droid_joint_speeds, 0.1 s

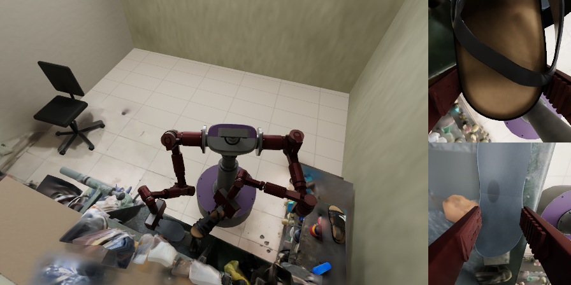R joints 159 -101 -60 -109 -40 133 58, 499 -427 104, 1 -2 -100, -96 28 -2, 41. L joints -30 87 0 -110 -73 76 -62, 458 -53 181, 22 -32 -92, -75 -66 5, 69. Base. Camera 963 -57 1516, -62 -4 -79, -6 100 0

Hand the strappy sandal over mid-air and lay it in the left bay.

[-0.07, 0.02, 0.23, 0.23, 0.07, -0.23, 0.20, 0.57, -0.06, -0.53, -0.31, -0.39, -0.17, 0.20, -0.62, 0.51, 0.000, 0.000, 0.00]
